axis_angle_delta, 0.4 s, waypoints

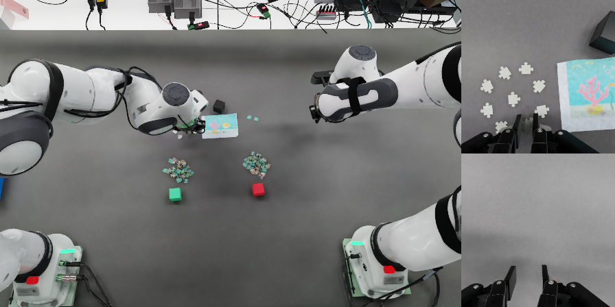R 460 -401 84, 0 0 -100, 13 -99 0, 35. L 447 99 33, 21 1 -98, -1 -100 -1, 18. Camera -80 -29 1024, 40 -3 -92, -3 -100 2

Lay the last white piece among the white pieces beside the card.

right position: 0.0 0.0 0.0; rotation: 0.61 0.36 -0.70 0.1; gripper: 3.5
left position: -0.1 0.5 -0.6; rotation: -0.16 -0.15 -0.98 3.0; gripper: 1.7
